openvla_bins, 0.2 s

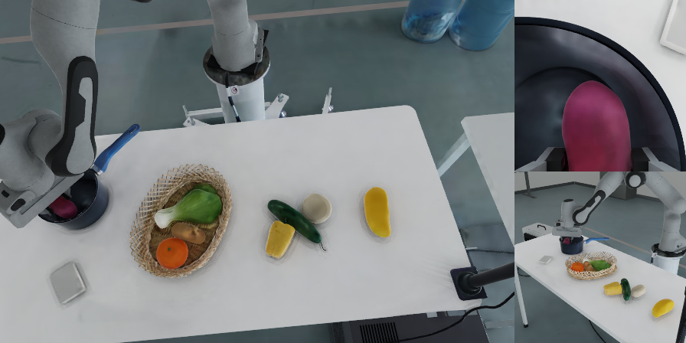R -527 84 904, -1 53 85, -58 69 -43, 42. Camera 895, -5 -45 -89

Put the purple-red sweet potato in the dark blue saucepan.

128 132 134 125 125 130 118
